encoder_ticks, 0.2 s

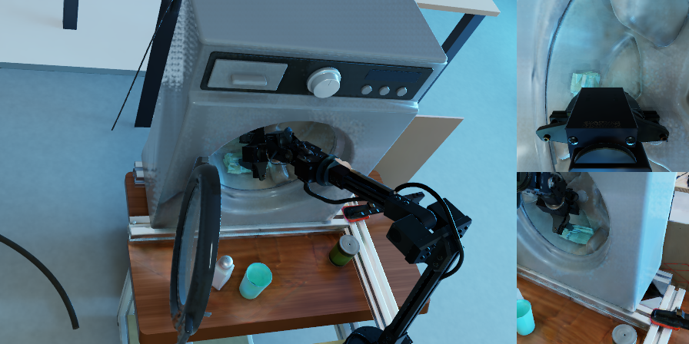R joints 20 11 18 3 19 -82, 394 141 165, 62 20 -76, 76 8 65, 30. Camera -202 501 937, 54 -37 -76, -21 -93 30
2276,2171,2256,2080,2269,1118,30

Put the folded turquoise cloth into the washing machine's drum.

2287,2056,2302,2070,2333,1162,50
